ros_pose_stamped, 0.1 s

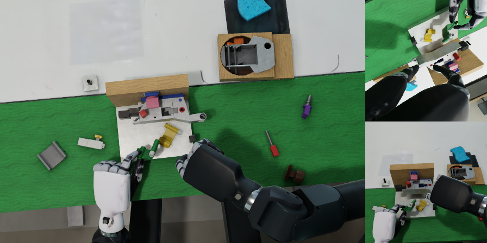R 365 -4 190, 51 18 -84, 23 91 33, 24, tips 7 95 172, 8 139 186, -6 94 121, -25 98 124, -43 98 120. L 386 110 86, 72 -57 -39, 55 13 82, 11, tips 4 119 162, 5 157 166, 14 113 108, 34 116 106, 51 119 104. Camera 306 23 1218, 13 -1 -99, -5 -100 0
right_pose: {position: {x: 0.3645, y: -0.0038, z: 0.1900}, orientation: {x: 0.157, y: 0.947, z: 0.134, w: 0.246}}
right_gripper: {position: 0.0241}
right_thumb: {thumb_x: 0.0066, thumb_y: 0.0954, thumb_z: 0.1724}
right_index: {index_x: 0.0082, index_y: 0.1390, index_z: 0.1862}
right_middle: {middle_x: -0.0064, middle_y: 0.0943, middle_z: 0.1206}
right_ring: {ring_x: -0.0246, ring_y: 0.0977, ring_z: 0.1237}
right_little: {little_x: -0.0429, little_y: 0.0984, little_z: 0.1200}
left_pose: {position: {x: 0.3856, y: 0.1101, z: 0.0861}, orientation: {x: 0.648, y: 0.525, z: 0.120, w: 0.539}}
left_gripper: {position: 0.0110}
left_thumb: {thumb_x: 0.0045, thumb_y: 0.1194, thumb_z: 0.1618}
left_index: {index_x: 0.0052, index_y: 0.1571, index_z: 0.1663}
left_middle: {middle_x: 0.0139, middle_y: 0.1127, middle_z: 0.1083}
left_ring: {ring_x: 0.0345, ring_y: 0.1157, ring_z: 0.1062}
left_little: {little_x: 0.0512, little_y: 0.1194, little_z: 0.1043}

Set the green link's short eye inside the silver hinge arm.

right_pose: {position: {x: 0.3575, y: 0.0274, z: 0.1575}, orientation: {x: 0.197, y: 0.949, z: 0.147, w: 0.198}}
right_gripper: {position: 0.0235}
right_little: {little_x: -0.0429, little_y: 0.0984, little_z: 0.1199}
left_pose: {position: {x: 0.3854, y: 0.1099, z: 0.0860}, orientation: {x: 0.648, y: 0.525, z: 0.119, w: 0.539}}
left_gripper: {position: 0.0000}
left_index: {index_x: 0.0052, index_y: 0.1569, index_z: 0.1662}
